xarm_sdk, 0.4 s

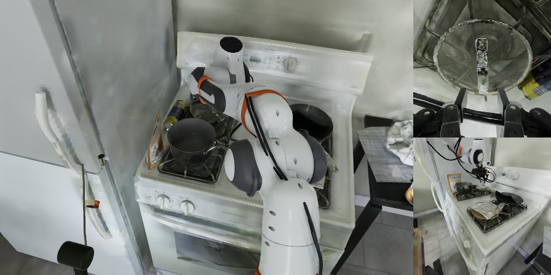R 772 304 125, 35 22 -91, -55 84 0, 42. Camera -232 122 970, 67 14 -73, 20 -98 0
arm.set_servo_cartesian([771.6, 303.9, 124.7, -179.7, 24.4, -146.6])
arm.set_gripper_position(401)

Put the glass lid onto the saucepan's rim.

arm.set_servo_cartesian([780.8, 310.4, 96.6, -179.7, 24.5, -146.2])
arm.set_gripper_position(405)
